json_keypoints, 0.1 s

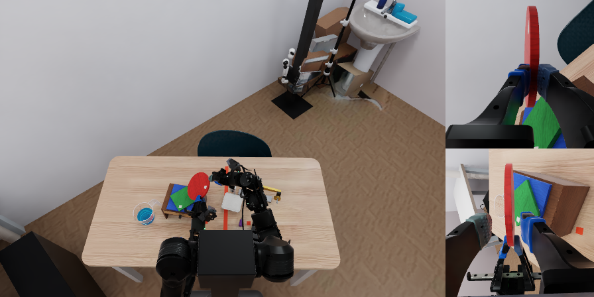R 355 49 276, 26 78 -57, 9 -61 -79, 31. L 296 108 223, 100 3 8, 8 -61 -79, 8. Camera -180 -2 1279, 57 1 -82, 1 -100 -1
{"right": {"points": [323.9, -44.0, 344.4, 353.2, 64.8, 295.8, 357.7, 33.9, 255.9]}, "left": {"points": [175.9, 104.7, 213.6, 296.6, 99.3, 212.0, 294.4, 116.6, 234.1]}}

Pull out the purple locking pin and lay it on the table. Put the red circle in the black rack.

{"right": {"points": [324.0, -44.3, 344.1, 353.3, 64.7, 295.9, 357.9, 33.3, 255.3]}, "left": {"points": [177.0, 103.6, 214.5, 297.3, 99.9, 216.3, 295.8, 112.2, 232.1]}}
